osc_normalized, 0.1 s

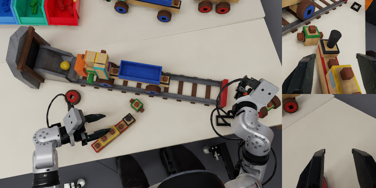R 284 -292 129, 76 -50 -42, -60 -79 -16, 30. L 239 153 103, 16 -93 -34, -91 -27 31, 43. Camera 138 62 822, 23 -4 -97, -17 -98 0

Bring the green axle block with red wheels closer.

[-0.039, -0.041, -0.029, -0.009, 0.026, -0.061, 0.27, 0.000, 0.000, 0.000, 0.000, 0.000, 0.000, -0.06]
